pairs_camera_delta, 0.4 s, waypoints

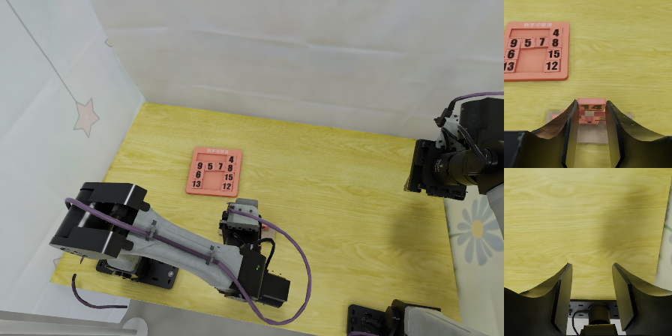R 355 41 632, 8 4 100, 98 19 -9, 45. L -12 111 704, 13 -71 69, 99 10 -9, 28. Camera 781, 0 -49 -87

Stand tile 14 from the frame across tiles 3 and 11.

R: position x=+0 y=+0 z=+0 rotation rx=-0.1 ry=+0.0 rz=+0.0 grip=+1 | L: position x=-1 y=+7 z=+7 rotation rx=-0.7 ry=-1.4 rz=+0.8 grip=-11
